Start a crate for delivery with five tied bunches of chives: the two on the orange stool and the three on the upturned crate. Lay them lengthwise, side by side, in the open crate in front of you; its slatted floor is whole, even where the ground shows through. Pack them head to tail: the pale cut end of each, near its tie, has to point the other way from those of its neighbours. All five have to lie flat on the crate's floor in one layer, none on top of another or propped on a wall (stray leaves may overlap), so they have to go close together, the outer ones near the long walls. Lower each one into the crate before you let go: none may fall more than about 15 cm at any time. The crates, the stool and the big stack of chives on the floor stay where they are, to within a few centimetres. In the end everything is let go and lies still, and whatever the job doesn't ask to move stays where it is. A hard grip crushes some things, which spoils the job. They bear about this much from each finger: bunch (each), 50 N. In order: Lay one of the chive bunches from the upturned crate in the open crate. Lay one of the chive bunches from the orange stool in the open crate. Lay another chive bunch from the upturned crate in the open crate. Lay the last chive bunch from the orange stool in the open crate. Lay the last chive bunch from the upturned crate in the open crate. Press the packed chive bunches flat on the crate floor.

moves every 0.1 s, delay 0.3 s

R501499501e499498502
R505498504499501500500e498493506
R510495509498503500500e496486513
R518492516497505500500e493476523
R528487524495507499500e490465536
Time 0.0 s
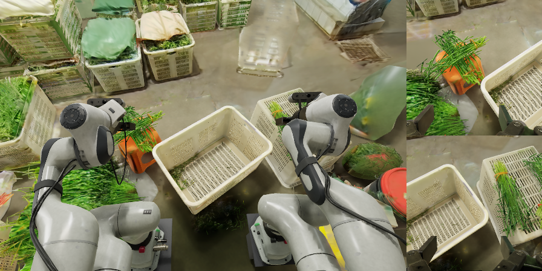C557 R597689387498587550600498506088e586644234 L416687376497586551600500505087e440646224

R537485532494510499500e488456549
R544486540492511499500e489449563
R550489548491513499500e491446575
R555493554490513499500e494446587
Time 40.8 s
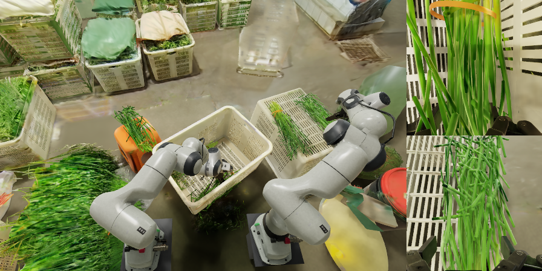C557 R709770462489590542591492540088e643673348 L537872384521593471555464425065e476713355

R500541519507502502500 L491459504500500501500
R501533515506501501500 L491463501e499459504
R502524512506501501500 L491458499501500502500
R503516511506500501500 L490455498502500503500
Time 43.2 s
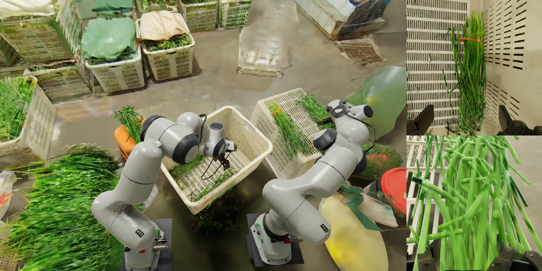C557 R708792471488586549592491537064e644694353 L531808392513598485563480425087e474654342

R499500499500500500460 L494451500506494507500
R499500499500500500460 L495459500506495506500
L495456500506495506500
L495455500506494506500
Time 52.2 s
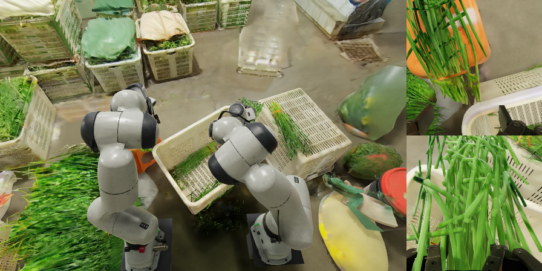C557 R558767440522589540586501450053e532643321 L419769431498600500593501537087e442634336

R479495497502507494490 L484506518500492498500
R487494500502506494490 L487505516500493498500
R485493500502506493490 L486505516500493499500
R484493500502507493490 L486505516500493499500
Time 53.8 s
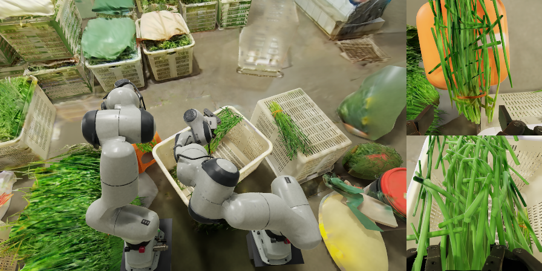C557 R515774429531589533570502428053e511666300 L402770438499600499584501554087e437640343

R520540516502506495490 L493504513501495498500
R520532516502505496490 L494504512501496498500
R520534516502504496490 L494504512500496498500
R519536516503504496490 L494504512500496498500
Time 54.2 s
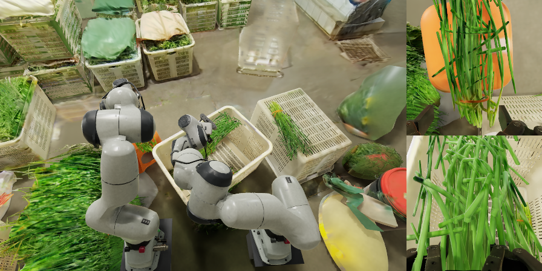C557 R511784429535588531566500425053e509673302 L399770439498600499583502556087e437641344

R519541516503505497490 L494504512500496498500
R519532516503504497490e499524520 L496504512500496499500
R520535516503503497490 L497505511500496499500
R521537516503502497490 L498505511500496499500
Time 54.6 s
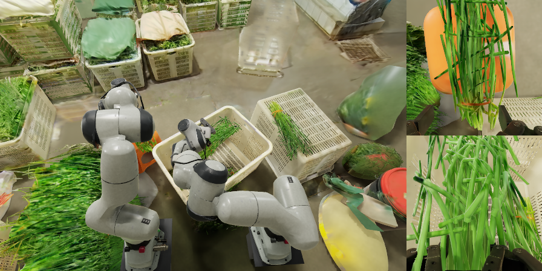C557 R511796429537588529563499422053e507681307 L397770440499600499582501558087e436642345

R521541515503502497490 L497505511501497498500
R521532515503502497490 L498504511501497498500
R521534515503501496490 L498504510501497498500
R521537515503501496490 L499503510
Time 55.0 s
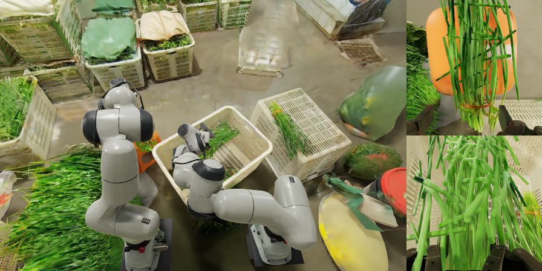C557 R511808429537588528561500421053e507688311 L395770441498600499580502559087e436642346

R520542514503500497490 L499504510
R521534514503500497490e505524519 L500504510
R522536514503500497490e506525521 L500504509
R523538514502500497490 L501504509
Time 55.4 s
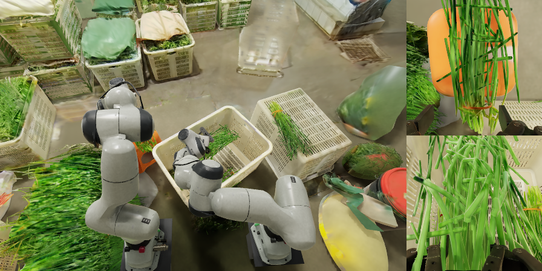C557 R511819430538588528560499420053e507695314 L394770441499600500580501560087e435643346

R522541514502500497490 L501504509
R522531514502500496490 L500504508
R523534515503500495490 L500503506
R523536514503499495490e512526523 L500502503
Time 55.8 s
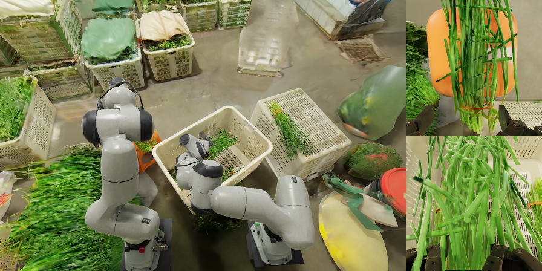C557 R510831430537589528560500420053e508703317 L394771442499600500579501561087e435643347

R522542514503499495490e515529526
R522534513502499496490
R523536514501500497490 L501498498
R523537515502499496490 L501498498
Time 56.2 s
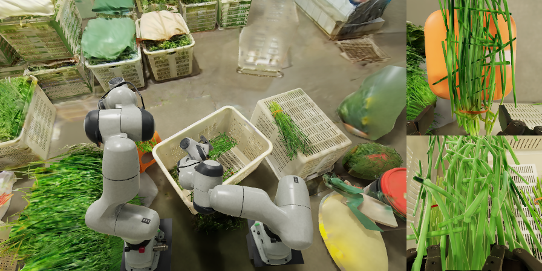C557 R511842430538588528559500419053e510711321 L394772444500600500578500562087e435645348

R522540514502499496490 L501498498
R521535512502499496490e519525524 L501498498
R522533511502499496490e520522524 L501498498
R521529512502499496490 L501499498
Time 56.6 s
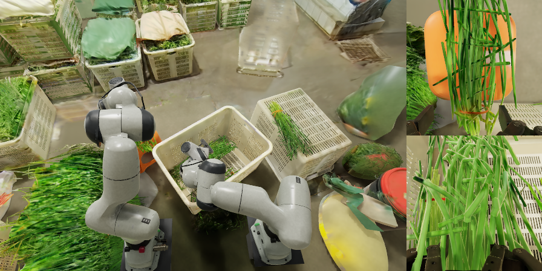C557 R511853430537589528559501419053e513718326 L394772444500600500579500562087e435645348

R520524513501499497490 L501499498
R520520513501499497490 L501499498
R520518511501499497490e516510520 L501499498
R521515509501499496490e515507520 L501499498
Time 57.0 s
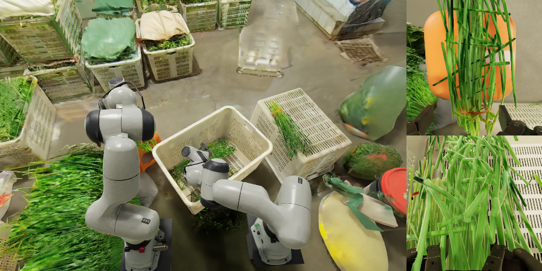C557 R511863430538588528559501419053e517725330 L394772444500600500579500562087e436645348

R521513508501500497490 L501499498
R520512509 L501499498
R519511509501499497490 L501499498
R519512508501499497490 L501499498
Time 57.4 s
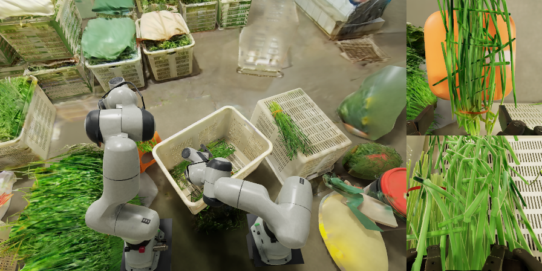C557 R511868431538588529559501420053e520728333 L394772444500600500579500562087e436645348

R519511507501499497490 L501499498
R520508507 L501499498
R520506507 L501499499
R519504506
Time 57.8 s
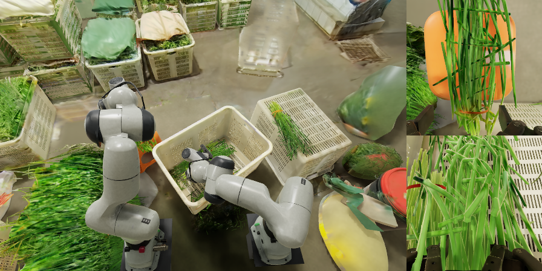C557 R511870431539588529559501419053e522729336 L394772444500600500579500562087e436645348

R519504505
R519504505
R517503504
R513502503
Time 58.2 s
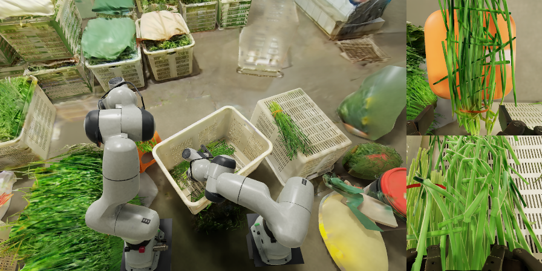C557 R512871432538588529559501419053e524730338 L394771443500600500579500562087e436645348

R507500501
R502499499
R499498498
R498497498
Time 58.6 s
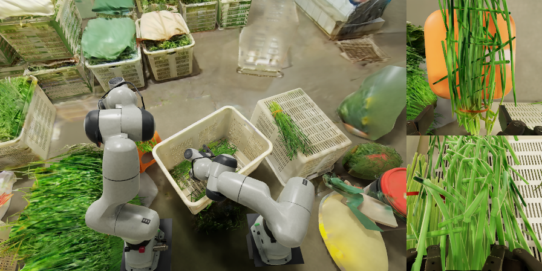C557 R516873434540587530560500420053e525730339 L394771443500600500579500562087e436645348

R499497498
R499497499
R499497499
R500497499
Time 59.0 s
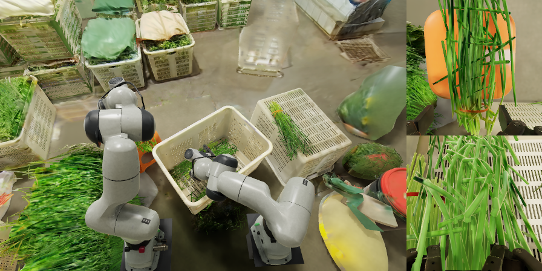C557 R516873433540587530560500420053e525730339 L394771443500600500579500562087e436645348

R500497499
R501497500
R502497500
R502497500
R503497500
R503497500500501499514 L493511509501500501500
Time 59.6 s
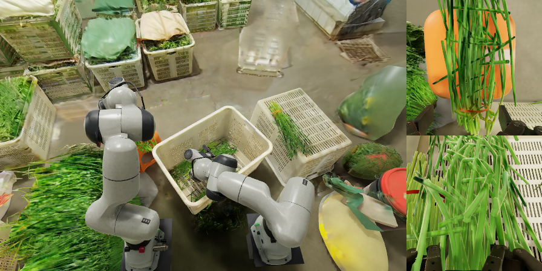C557 R516873433540587530560500420053e525730339 L395771443500600500579500562087e436645348

R502498500500500499511 L488523517502500502500
R502498499500500499511 L484530522503500502500
R501499499500500500508 L480540528503500503500
R500502497e503495507 L477546533503500504500
R500504497e505496509 L478545534503500504500
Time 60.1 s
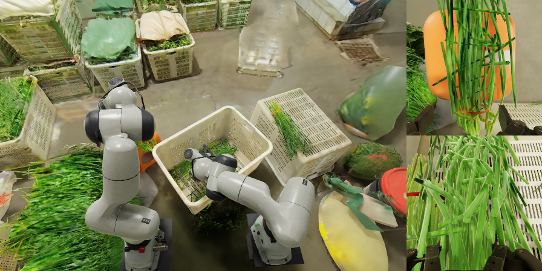C557 R516872433540587530560500420057e525730339 L394772444500600501579500562087e435645348

R495496493 L482548532503500503500
R489487490497501503500 L485551529502500502500
R489485493498501503500 L489540523
R489473492498499502500 L491542519
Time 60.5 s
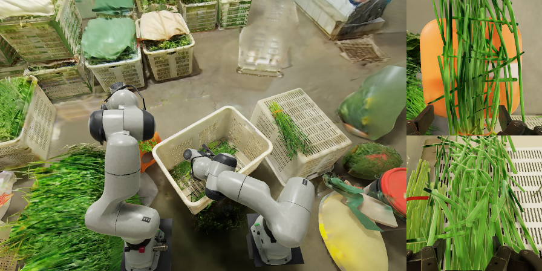C557 R516870434542585532560500420064e524728339 L389783449497600503579500562087e434653354

R490465490498497502500 L493544516
R496457489497494503500e485443501 L495539513
R501452489496492504500e489434504 L495535512
R507449490495490504500 L496529511
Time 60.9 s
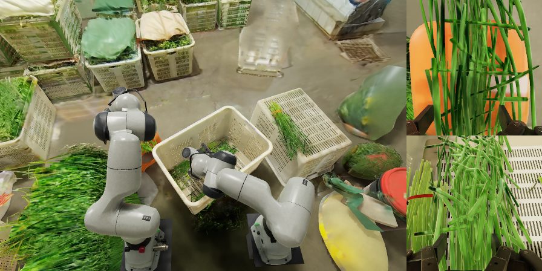C557 R514865432541586530559500419064e522721340 L387794452496600504578501562087e432662360

R508459492495492504500 L496521511
R509459493495492504500 L496516511
R508459495495491505500 L496514510
R508456497495490506500 L496513510
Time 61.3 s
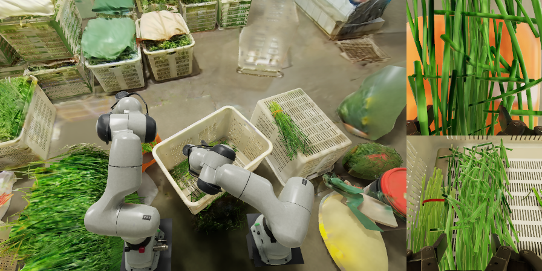C557 R513853431537587532564501424064e518707339 L386803453496600504578501562087e431668362

R507463499495492505500 L496512509
R507460501495492505500 L496511509
R505457502495491506500 L496510509
R504452504495490506500 L497509509
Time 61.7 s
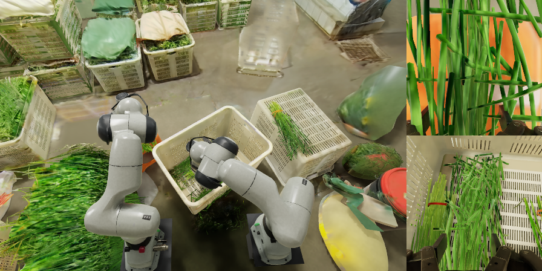C557 R515841429532589531570500429064e518692340 L386805453496600504578501562087e431670363

R504460504496492506500 L497509509
R503457505496493506524 L497509508
R502455506496492506524 L497507506
R501451507496491506524 L498504503
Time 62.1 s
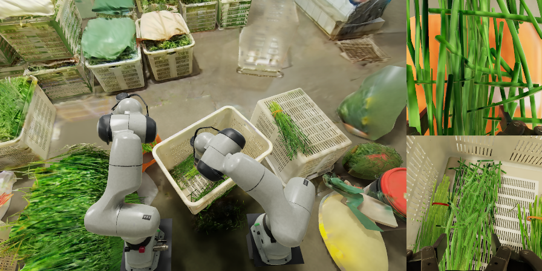C557 R517830428527592529576498435064e522679342 L386805454496600504578501562087e431671363

R501459509497493505510
R501456509497493505500 L501498500500500500460
R501454510496493505500 L501497499500500500460
R501450509495492505500 L501497498500500500460
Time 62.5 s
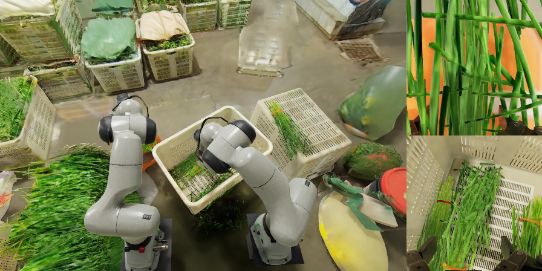C557 R518818427522594527580498440088e528666343 L385808456496600505579500562087e430674364

R501457511496493504500 L501498498500500500460
R502454512497493504500 L502498498500500500460
R502452512497493504500 L502499498500500500460
R502449511496492504500 L502499498500500500460
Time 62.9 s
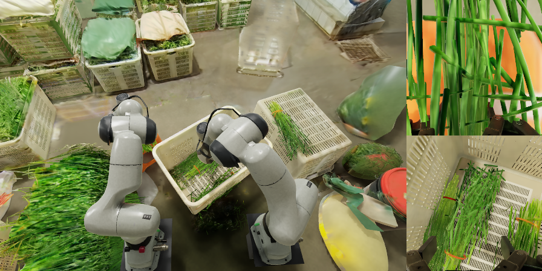C557 R518808426517595524584499446088e534656343 L385808456496600505579500562057e430674364

R502457512497494503500 L502499498500500500460
R503454513497494503500 L502499498
R504452513497494503500 L502499498
R503453513496493504500 L502499498
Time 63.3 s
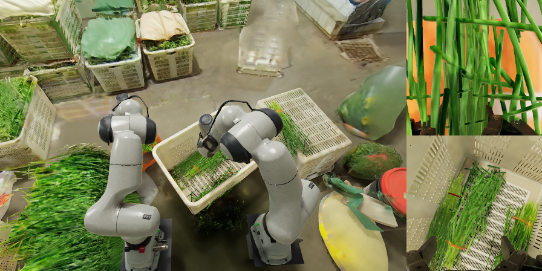C557 R517794426513597521588499453088e544645341 L385808456496600505579500562054e430674364

R503449514496493504500 L502482498
R503446514496493505500 L502465498
R502453514496495504500 L506451496500501500490
R501462513497497504500 L510439493500503500490
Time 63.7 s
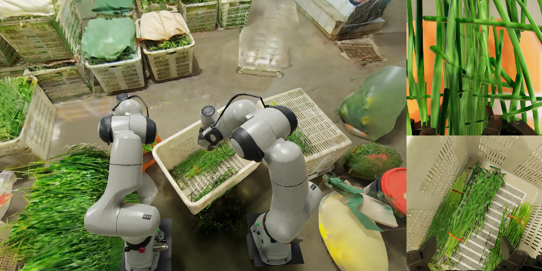C557 R518783425510598517591498459088e552638338 L385808456496600505579500562054e430674364

R499471513498498504500 L512435488499505500490
R498481513499499504500 L510445484497504500490
R498487514499500504500 L508452482497504501490
R499490514499501504500 L505460481496504502490
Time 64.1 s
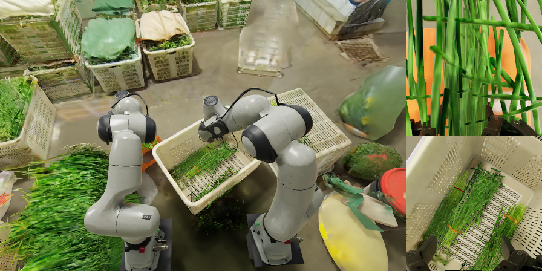C557 R519770426508599514594497466088e559632335 L387800459496600508579498561054e431669363

R500491515499501504500 L503465482497504502490
R500491516500501504500 L502468483497503502490e501472484
R499490516500501504500 L501470485497503502490
R499490516500502504500 L500472485497502502490
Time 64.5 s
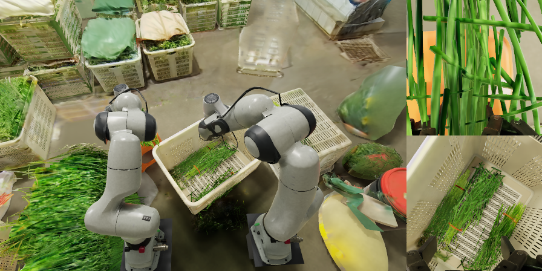C557 R518768425507599513595497468088e560631333 L390789458498600508581497558054e433661359

R499490516500502504500 L501473487497502501490
R499490516500502503500 L502475487497502501490
R499490516 L502475488497502501490
R498493513 L502475488498502502490
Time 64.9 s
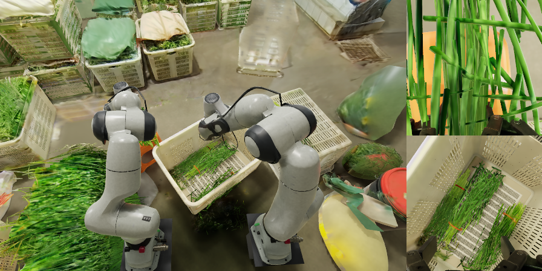C557 R518768425507599512595498468088e560631333 L391784457497600508583498556054e433657357

R497496508 L501478489498502502490
R496500504 L500480488498501502490
R496501503 L499483489498501502490
R497501503 L498484489498501502490
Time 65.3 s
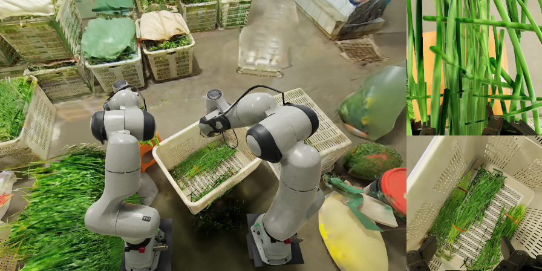C557 R519765428505599513594500467088e561630334 L392782456498600508584498555054e433656356

R499502504 L497485490498501502490
R500502503 L497484490498501502490
R500503503 L498485491
R500504502 L499488493
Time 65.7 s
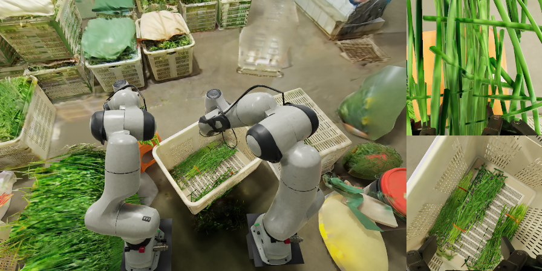C557 R518764428505599512594500467088e561630334 L392781456498600507584498554054e433654355

R500504502 L500493495
R500504502 L500499498
R500503502 L500503500
R500502502 L499505502
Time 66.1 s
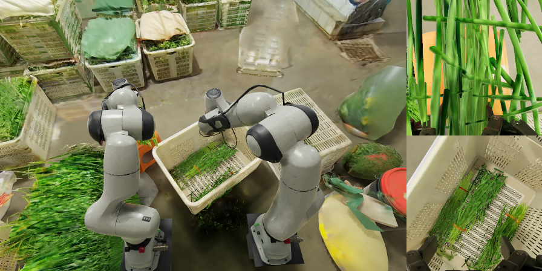C557 R518764428504599512594500466088e561630334 L392777454497600506585499553054e433652353

R500501502 L498504503
L498503504
L497503504
L498503504
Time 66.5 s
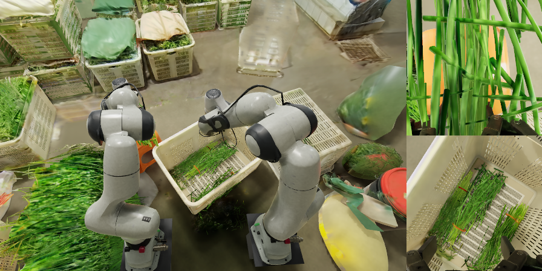C557 R518765429505599512594499467088e561631334 L393776453497600506584500554054e434650353

L498503504
R515498503500498501500 L507492501500502501490
R530497506499495501500 L517482498500505500490
R543496509499494501500 L526471495500507500490
R539496506500495501500 L526470494501507499490
R540495503500495501500 L532471487500509499490
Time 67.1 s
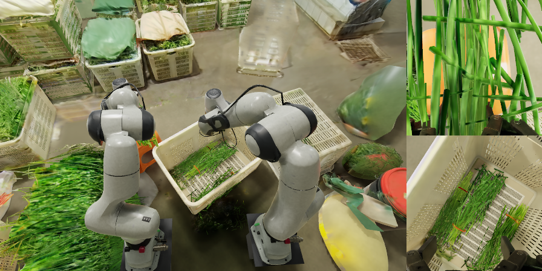C557 R518765429505599512594500467088e561631334 L392777452496600505584500554054e434651353

R539494499499495501500 L537476479500511498490
R542493498499494501500 L542480474499513498490
R535492495500495501500 L536484475499512498490
R537491495500495501500 L539487476500512498490
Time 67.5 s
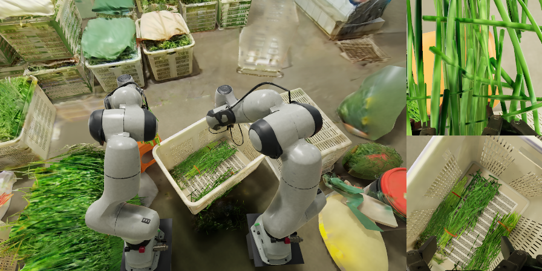C557 R531765435504599511596499473088e565631337 L400771454495600507588502547054e437647350

R538489494500494501500 L541490477501513498490
R543489495499494501500 L545492477501514498490
R535489494499495501500 L538493480501512497490
R537489494499495501500 L539492480501513497490
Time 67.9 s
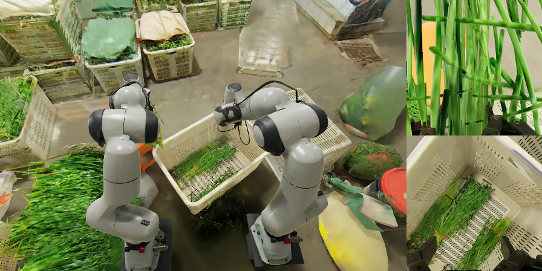C557 R543766438503599510598499478088e569631338 L410768450495600505592503539054e440643346

R538489493499494501500 L539492480502514498490
R542489494498494501500 L543491479502515498490
R534489492498495501500 L537491481502512498490
R536489494498495501500 L540490479501512498490
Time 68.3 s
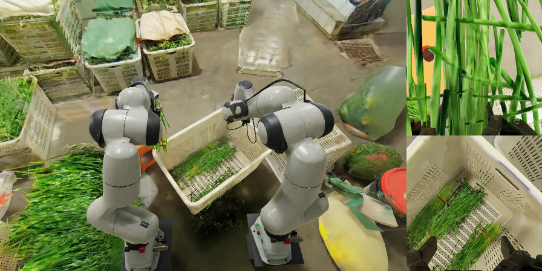C557 R553765441502600509599499483088e572630339 L420768446496600505595502531054e443640343

R536488496498495501500 L541490479501513498490
R539488498498494501500 L545490478501515498490
R530489498499495501500 L536491482502512497490
R531489499499495501500 L537491481502513497490
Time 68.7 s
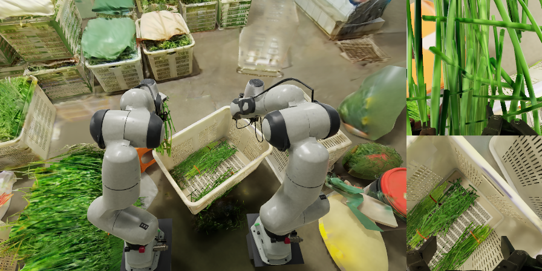C557 R567764442501600508599500490088e576630339 L433768442496600505598502519054e446637339

R531490500498495500500 L538491480502513498490
R535490501498495500500 L543491478502515498490
R527491501498496500500 L535490481501512498490
R528493502498496501500 L538490481501513498490
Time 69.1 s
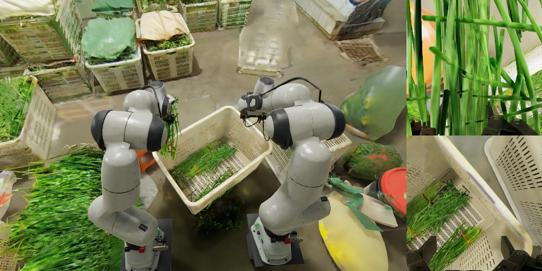C557 R578763444500600507600500495088e579630340 L444768439497600505600502509054e448635336

R529495503498496501500 L539490481501513498490
R533496505498495500500 L543490479502515498490
R526498504498496500500 L534490482502512497490
R526499505498496500500e513504506 L536490481502513497490
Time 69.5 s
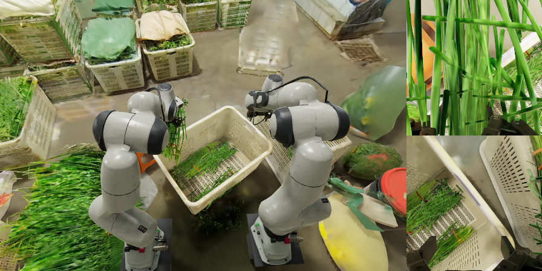C557 R588761445500600506600500500088e582630340 L455768435498600505600502499054e450634334

R526500506498496500500e513505507 L537490480501513498490
R530500507498496500500 L542490479501515498490
R524500505498496499500 L534490482501512498490
R524500505498496499500 L536490482501512498490
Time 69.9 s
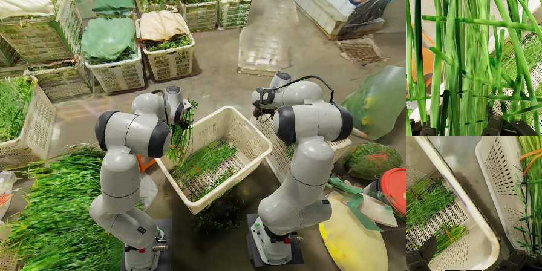C557 R597759446499600505600500504088e585631341 L466769431499600506599502489054e452633332

R523499506498496499500 L537490481501513498490
R526499506498495499500 L542490480501515498490
R521499505498496499500 L533490482501512498490
R522500505498497499500 L535490482501513498490
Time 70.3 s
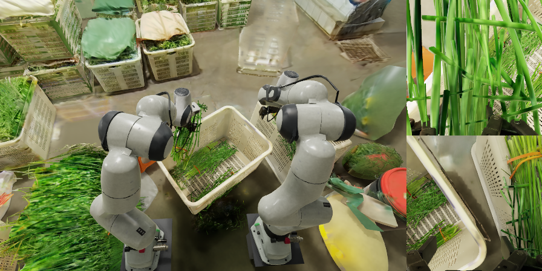C557 R604759448499600505600501507088e588632343 L476768428499600505598502480054e454633330

R522500505498497499500 L537490482501513498490
R524499506498496499500 L542489481501515498490
R519499505498497499500 L534489484501512497490
R520499505498497499500 L536489485501512497490
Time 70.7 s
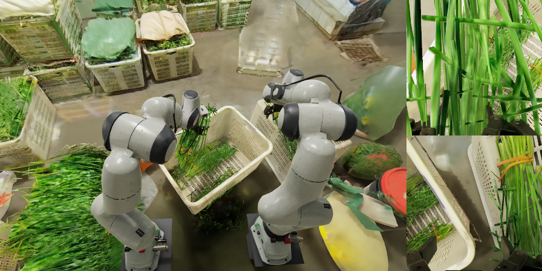C557 R611759450499600504599500511088e590633345 L487769424500600505595502470054e457633329

R520500504498497500500 L538489486501513498490
R522500505498496500500 L543489485501515498490
R517500504498497500500 L536489489501512498490e499497496
R517500504498498500500 L538490488501513498490
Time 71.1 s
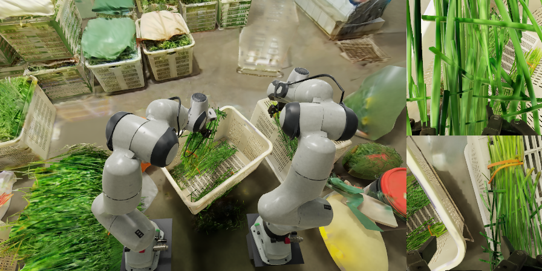C557 R618758451499600503599500515088e593635347 L499769419501600505592501460054e459633328

R516500504498498499500 L539492488501513498490
R517499505499497499500 L543494488500514498490
R513499504 L535494492500511498490
R514499503498498500500 L536502492500513499490
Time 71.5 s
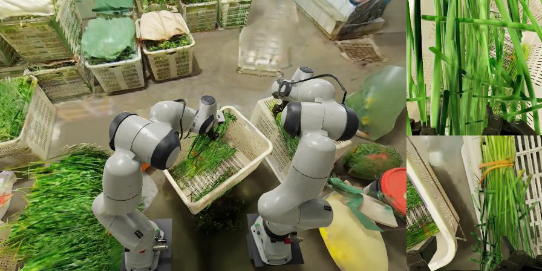C557 R624758452499600502598500518088e595637348 L510768415502600506586501450054e461633327

R515500503498498500500 L538510491500515499490
R517499503498498500500 L543516489499518500490
R513500503 L536514493499515499490
R512500503499498499500 L532522495499512498490
